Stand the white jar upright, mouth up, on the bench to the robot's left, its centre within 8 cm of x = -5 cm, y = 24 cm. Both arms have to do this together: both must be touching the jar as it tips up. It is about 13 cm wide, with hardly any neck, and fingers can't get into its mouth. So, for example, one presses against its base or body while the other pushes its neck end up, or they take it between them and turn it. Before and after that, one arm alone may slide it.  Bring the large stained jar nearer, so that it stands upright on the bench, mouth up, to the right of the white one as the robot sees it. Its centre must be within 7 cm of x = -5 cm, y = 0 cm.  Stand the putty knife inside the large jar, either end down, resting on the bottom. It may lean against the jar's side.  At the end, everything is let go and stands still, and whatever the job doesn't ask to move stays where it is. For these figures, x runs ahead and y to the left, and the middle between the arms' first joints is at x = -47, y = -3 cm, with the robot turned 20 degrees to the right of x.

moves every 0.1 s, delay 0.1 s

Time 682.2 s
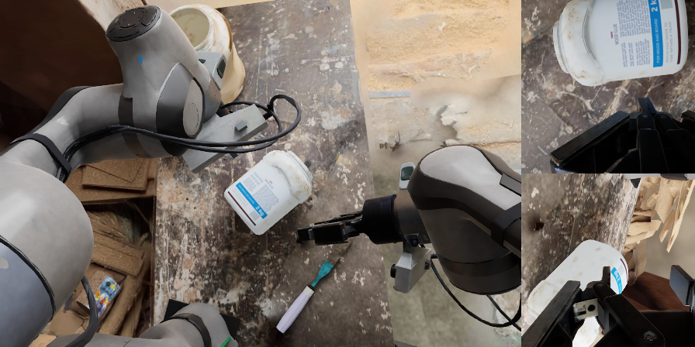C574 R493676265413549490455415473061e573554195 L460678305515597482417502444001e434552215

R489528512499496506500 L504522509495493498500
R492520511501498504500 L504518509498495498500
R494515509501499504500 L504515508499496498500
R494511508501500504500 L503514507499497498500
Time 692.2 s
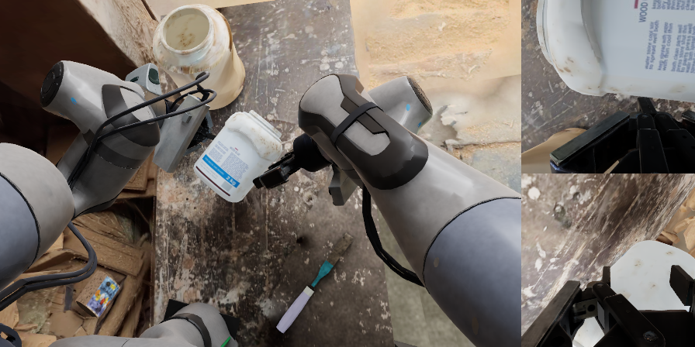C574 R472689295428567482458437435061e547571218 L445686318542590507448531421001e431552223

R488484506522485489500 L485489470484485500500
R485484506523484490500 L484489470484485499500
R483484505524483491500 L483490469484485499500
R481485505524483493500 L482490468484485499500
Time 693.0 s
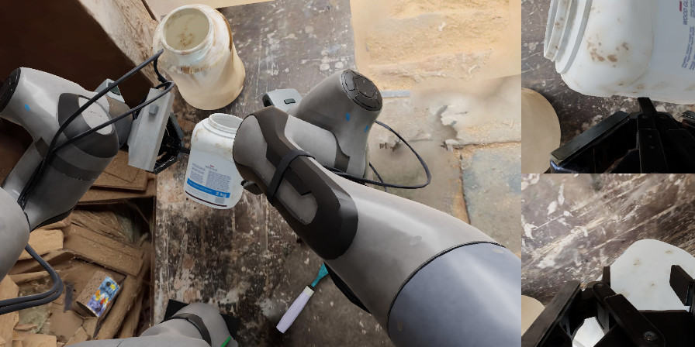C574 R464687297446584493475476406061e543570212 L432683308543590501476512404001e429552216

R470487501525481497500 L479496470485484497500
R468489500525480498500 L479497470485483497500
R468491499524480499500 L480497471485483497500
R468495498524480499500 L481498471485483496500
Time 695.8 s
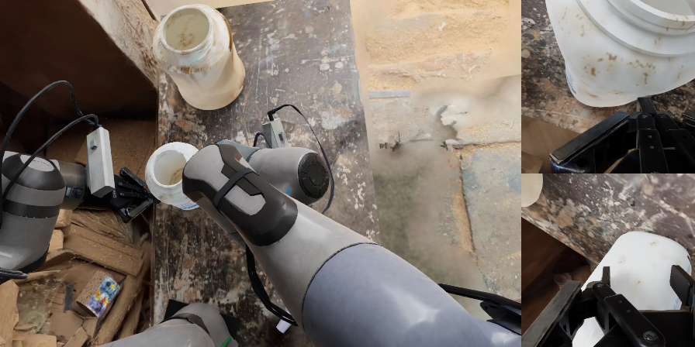C574 R442699303437574524528550418062e533581218 L413698287559581500533475409001e421553226

R495502491501497499500 L496502504
R496502492 L498500503
R496502492 L499499503
R496502493 L500498502
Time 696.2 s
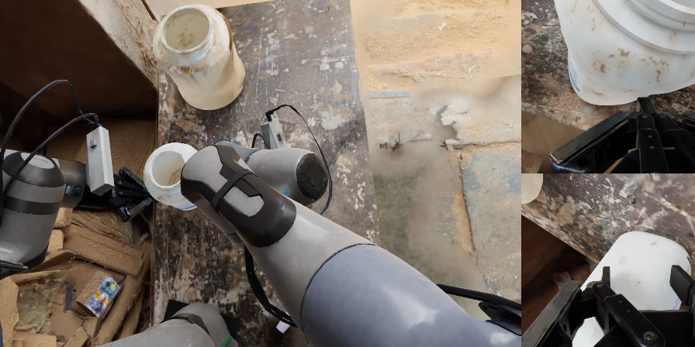C574 R442699302437574524529551419062e533582218 L412699288558581499534475409001e421554228

R496502493 L501498502
R497502494 L502498501
R497501494 L503498501
R497501494 L503498501
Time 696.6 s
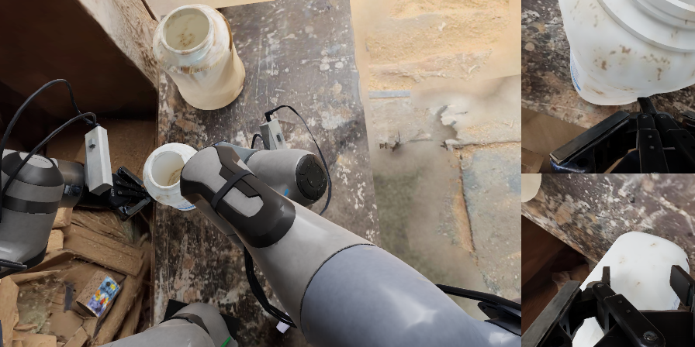C574 R441699302437574523529551419062e533582218 L411699288558581499534475409001e421554228

R497501495 L503498501
R497501495 L503498501
R497501495 L503498501
R497501495 L503498500
R497501495 L503498500
R497500495 L503498500
R497500495 L503498500
R497501495 L503498500
R504500497 L497498498
R510500500 L491498496
R519499502497501499500 L481494492
R528498505495503498500 L472491489499501501500
R533496507490508496500 L469479491500505506500
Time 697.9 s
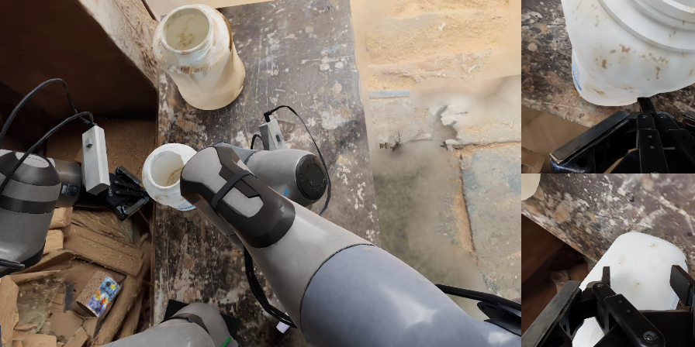C574 R441700301437574522530550419062e533582219 L409697288559580501534476409001e421554227

R537494508486513495500 L469468492501509512500
R536492507486513496500 L476465493502510513500
R535490503487514496500 L487457500502508513500
R535489500487514495500 L496452504502507513500
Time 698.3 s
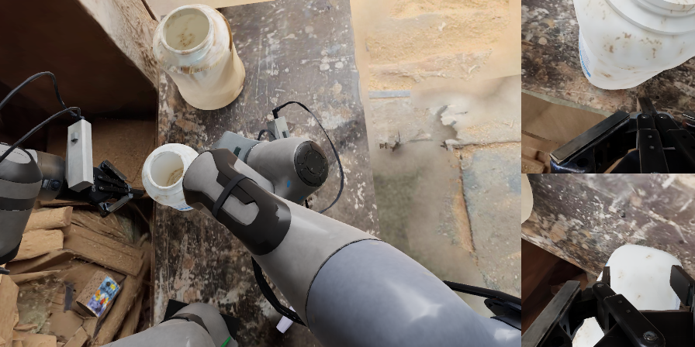C574 R446701304441578519523539411062e533581218 L403691290553585498527481406001e422553222

R535488498487515494500 L501450508501507513500
R530488497490512495500 L500462504500504511500
R531488496490513495500 L501465507500504511500
R533488496489514495500 L502467510500504511500
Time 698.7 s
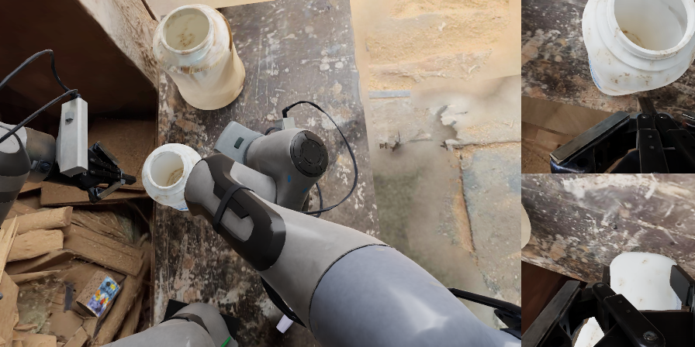C574 R449700303446582517515529406062e534580216 L405679295546589497522486404001e426552214

R536488496488516494500 L504465515499504512500
R534489497491512495500 L501472510499503510500
R534488496491513495500 L502471513499503510514
R535488494490514494500 L502471515499503511510
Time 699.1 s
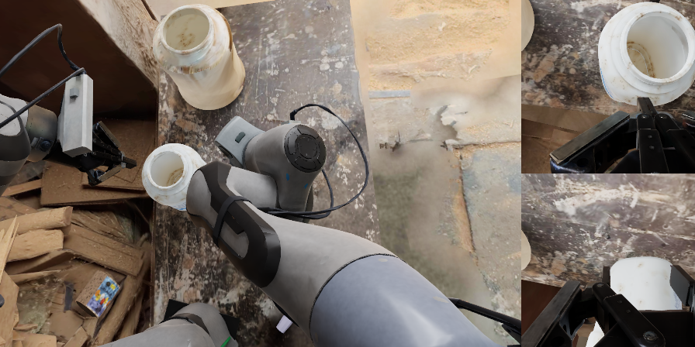C574 R452699303451586515506521402062e533578214 L409671302541591497518488402001e428551211

R538488493489517494500 L503468519499503512510
R534488494492514495500 L500474513499502510500
R535488491492514495500 L501474516499502510508
R537488489491515494500 L501475518500502510509
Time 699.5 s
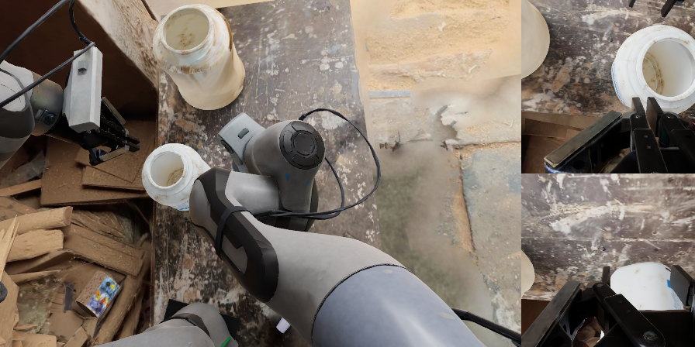C574 R456698301456589514495513401062e533576211 L414664309537593496514490401011e430551211

R539487488490517494500 L503473523500502511508
R535487490492514495500 L499479517499501510500
R536487488492515495500 L499480520499501511509
R538488486492516494500 L499482524499501511509
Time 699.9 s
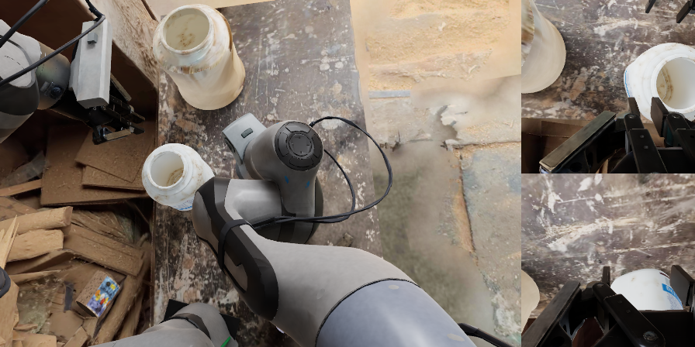C574 R459697299462592512484507401062e534574208 L419656317532595497510493401020e430551212

R541488484491518494500 L501481530499502512509
R536488486493515495500 L497487524498501511500
R537488484493515495500 L498489528498501511509
R539488482492517494500 L498489531498501511509
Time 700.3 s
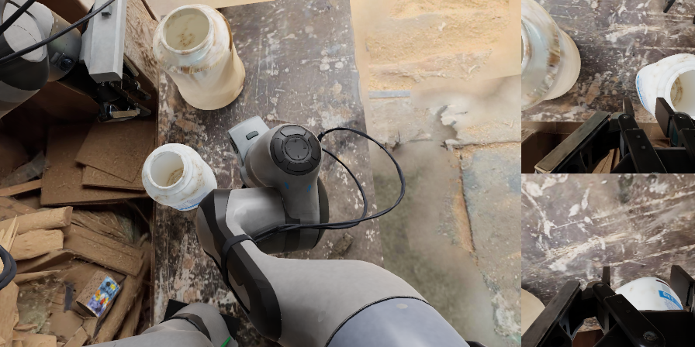C574 R464697295468594512473502404062e534572205 L424651324527596497507495400029e431551215

R542488479492519494500 L500487537499502512508
R537488483493515495500 L496490529499501511500
R537489480494516496500 L498491532499501511505
R539489477493517495500 L498492534499502512506
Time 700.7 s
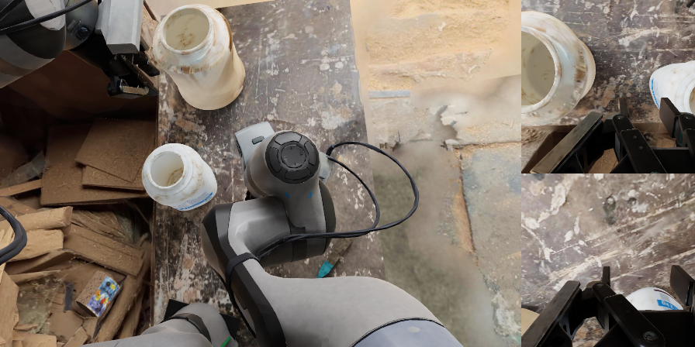C574 R468696291474596510461499408062e536569201 L429648334523597497503497400037e431552221

R542490474493519494500 L500491540500502513506
R537490478494516495500 L497493532500501512500
R536489475494516496500 L498497535500502513500
R538490473494518495500 L498501537501504515500
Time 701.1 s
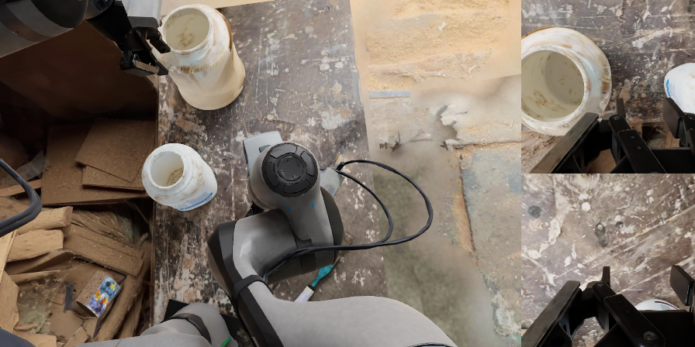C574 R473695286480598510449499414062e538567197 L434646343517599498498498400043e431553228

R540490470494520494500 L499502541502505517500
R543491463494523493500 L498514538503504517500
R545492456494526493500 L495526534503503515500
R539493462494521495500 L489525525503501512500
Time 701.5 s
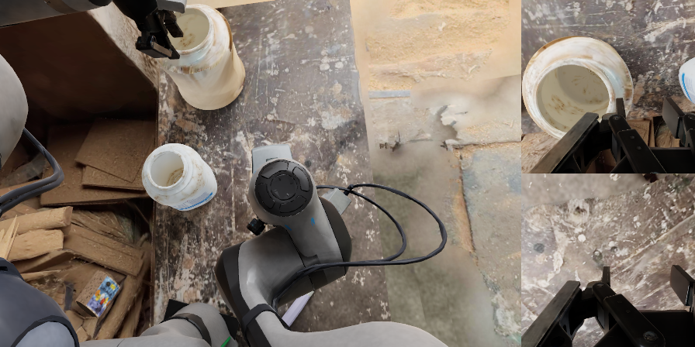C574 R479695279490599510434501425062e540564193 L439649351506600497490498401043e432555235

R539494459494523497500 L484517517503499510500
R539495457494525498500 L481505512503498508500
R541496454495529500500 L481496510504498508500
R539498449495530502500 L482493509504497507500
